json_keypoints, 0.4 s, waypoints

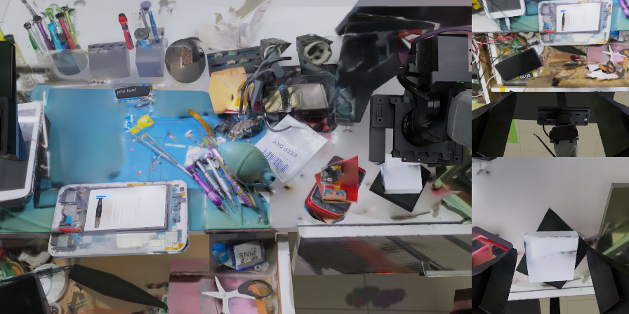R 425 -251 49, 47 -4 -88, -8 -100 0, 81. L 268 273 323, 47 1 -88, 0 -100 -1, 87. Camera -5 -1 721, 54 3 -84, 0 -100 -3
{"right": {"points": [368.7, -246.0, 154.7, 428.6, -200.2, 48.6, 420.8, -301.1, 48.9]}, "left": {"points": [212.3, 272.1, 429.5, 268.6, 219.4, 323.2, 268.3, 326.4, 323.8]}}

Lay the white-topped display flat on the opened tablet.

{"right": {"points": [361.2, -244.7, 145.6, 418.9, -199.8, 37.9, 409.4, -299.8, 38.0]}, "left": {"points": [212.2, 272.1, 429.5, 268.5, 219.3, 323.2, 268.1, 326.3, 323.8]}}
